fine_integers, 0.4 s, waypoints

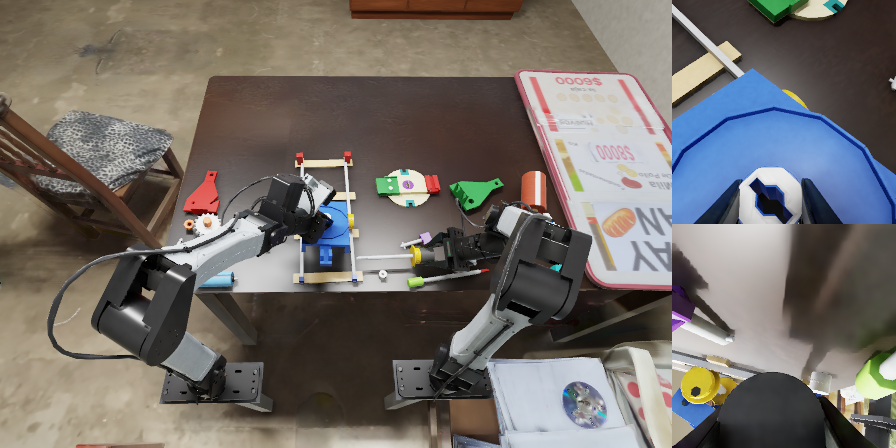R 280 -249 52, 16 71 -69, -96 -5 -28, 40. L 349 7 114, 47 -56 -68, -68 -73 13, 28. Camera -98 -2 843, 51 -2 -86, -2 -100 2
27953,-24940,5233,-18190,15330,4629,3959,34851,724,11391,24094,-8683,9607,2774

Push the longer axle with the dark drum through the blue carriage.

28012,-24482,6346,-17824,15201,4537,0,35155,400,13475,23610,-8320,10615,0
